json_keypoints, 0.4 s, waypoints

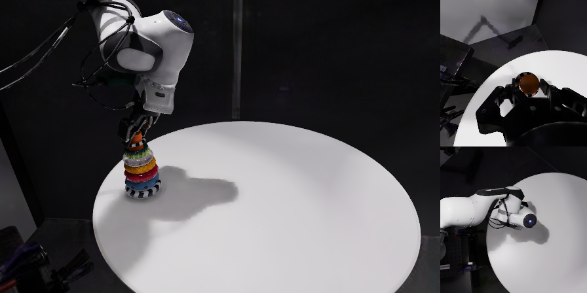R 499 189 175, -19 47 -86, 94 35 -1, 60. Camera 184 -485 537, 60 64 -48, 72 -69 -1
{"arm": {"points": [521.6, 132.8, 278.6, 461.8, 174.8, 175.3, 537.0, 203.3, 174.6]}}

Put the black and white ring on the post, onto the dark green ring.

{"arm": {"points": [527.2, 137.3, 269.7, 477.3, 182.5, 165.9, 533.0, 204.2, 165.8]}}
